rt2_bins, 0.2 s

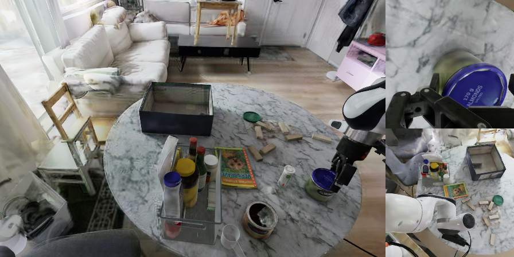R 386 -174 57, -10 27 -96, -35 89 29, 89. Camera 369 454 597, 59 -51 -63, -63 -78 5

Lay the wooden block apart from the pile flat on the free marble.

0 138 113 144 124 126 129 103
